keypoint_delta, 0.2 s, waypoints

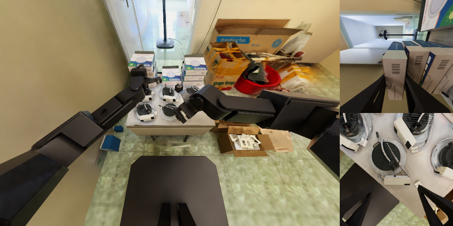R 74 398 243, -23 94 25, 74 0 68, 99. L -147 323 465, -1 1 100, 0 100 -1, 37. Base. Camera 463, 0 86 51, 100 0 0

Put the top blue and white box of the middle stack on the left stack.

R500501499 L500500500500540500500460500 B500500500
